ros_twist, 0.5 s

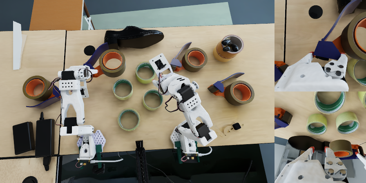R 187 -75 180, 54 27 -80, -48 88 -3, 22. L 251 192 123, 44 2 -90, 0 -100 -2, 53. Camera 6 14 696, 26 -3 -96, -5 -100 2

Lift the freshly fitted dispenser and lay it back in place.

right_twist: {linear: {x: 0.020, y: -0.047, z: -0.034}, angular: {x: -0.03, y: 0.06, z: -0.24}}
right_gripper: {position: 0.022}
left_twist: {linear: {x: 0.056, y: 0.077, z: -0.049}, angular: {x: -0.04, y: 0.01, z: 0.39}}
left_gripper: {position: 0.012}
